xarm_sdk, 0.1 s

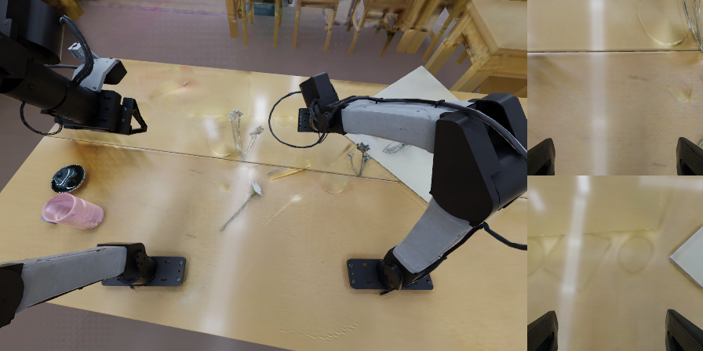R 438 -154 92, 66 -10 -75, -7 -100 7, 68. L 263 298 274, 37 -8 -93, -14 -99 3, 78. Camera -32 2 617, 46 1 -89, 1 -100 -1
right.set_servo_cartesian([437.9, -154.0, 92.4, 175.0, -41.3, -1.0])
right.set_gripper_position(586)
left.set_servo_cartesian([262.7, 298.2, 274.3, 178.3, -22.2, -7.4])
left.set_gripper_position(674)

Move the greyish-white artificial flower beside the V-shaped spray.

right.set_servo_cartesian([443.0, -182.8, 104.6, 177.9, -41.6, 3.2])
right.set_gripper_position(589)
left.set_servo_cartesian([255.6, 271.1, 253.2, 178.7, -20.3, -10.2])
left.set_gripper_position(660)
